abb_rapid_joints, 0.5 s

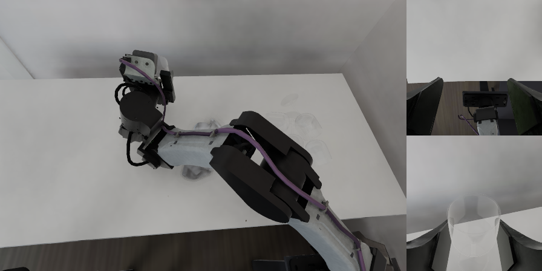R joints 54 144 98 64 68 -16, 469 68 139, 96 -25 12, -25 -97 -2, 57. L joints 12 86 110 -88 5 10, 273 357 299, 45 0 -89, 0 -100 0, 87. Camera 51 0 563, 48 -7 -88, -7 -100 4
T_ROB_R: MoveAbsJ [54.4,144.1,97.8,64.3,67.7,-15.6], vmax, fine, tool0;
T_ROB_R: g_MoveTo 56.8;
T_ROB_L: MoveAbsJ [11.7,86.1,110.4,-88.1,5.2,10.4], vmax, fine, tool0;
T_ROB_L: g_MoveTo 87.0;

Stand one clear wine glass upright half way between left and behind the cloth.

T_ROB_R: MoveAbsJ [55.6,149.0,98.7,71.4,68.3,-15.7], vmax, fine, tool0;
T_ROB_R: g_MoveTo 15.8;
